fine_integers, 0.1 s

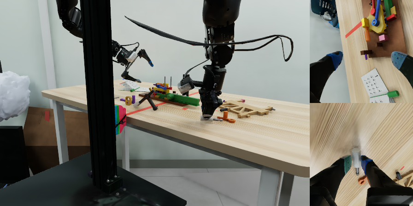R 203 -260 22, 10 19 -98, 81 55 19, 16. L 381 145 109, 45 -68 -58, -66 20 -73, 93. Camera -400 -547 230, 75 61 -25, 63 -77 0
20301,-26011,2166,14416,27643,3346,1614,38080,14474,10862,-13612,23853,-14042,9343

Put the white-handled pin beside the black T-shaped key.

21028,-22508,2924,15163,27026,3336,0,37049,16597,12321,-13666,23881,-14222,9375
